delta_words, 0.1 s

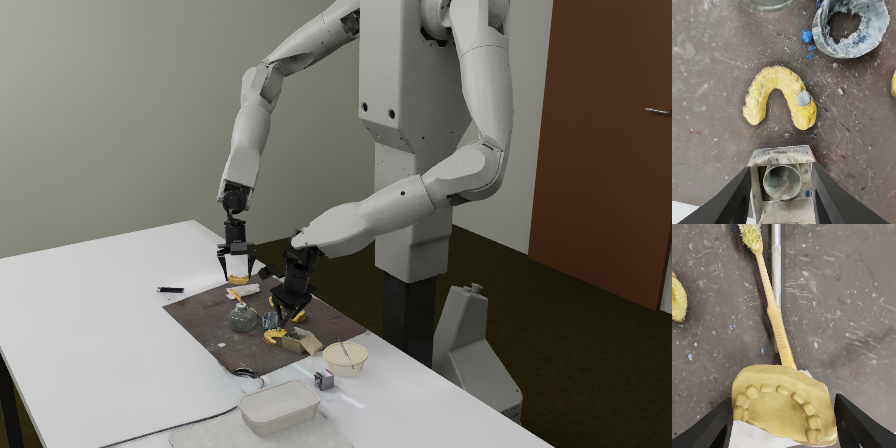R -277 828 1840, 5 96 -27, -97 -1 -22, 61. L -122 829 1587, -22 96 16, 61 0 80, 37. Base. Head 0 57. Camera 901, 0 34 94, 100 0 0

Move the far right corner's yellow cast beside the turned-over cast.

R right 23 away 4 ccw 4 close 14 L left 8 down 4 away 5 tipnear 1 cw 1 tipright 2 close 1 B500500500 E500501
